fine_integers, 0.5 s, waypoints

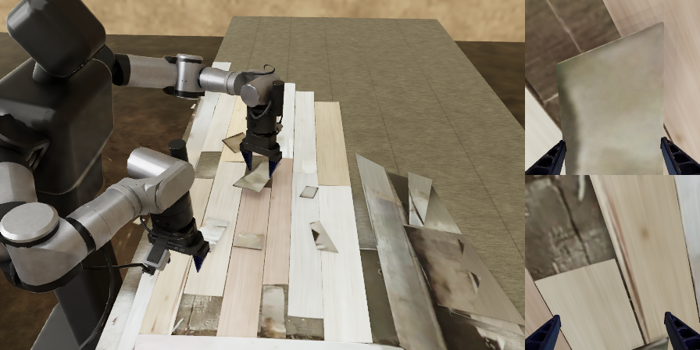R 314 -195 96, 0 0 -100, -96 27 0, 77. L 457 243 59, 0 0 -100, 90 -43 0, 72. Camera 565 -887 875, -7 80 -59, 100 8 -1
31370,-19468,9580,-18926,25073,-60,7673,45748,24321,5852,-26528,-16772,3,7169

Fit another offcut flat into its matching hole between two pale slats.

31386,-19463,9556,-18927,25072,-64,7564,45023,33129,4239,-22512,-21873,-27,6472
